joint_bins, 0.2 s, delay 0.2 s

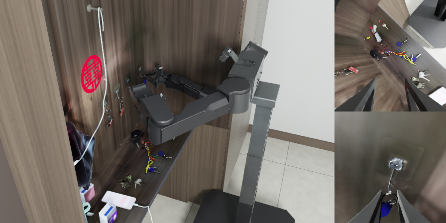R joints -24 4 -6 -79 12 11 11, 624 -252 313, 100 1 0, 1 -97 26, 22. L joints 87 -57 -85 102 5 -68 17, 397 203 388, 2 -56 -83, -66 62 -43, 45. Camera -212 1463 1355, 31 -76 -56, -93 -38 0

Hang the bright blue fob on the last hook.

126 128 128 132 128 127 126 0 128 128 128 128 128 128 128 118
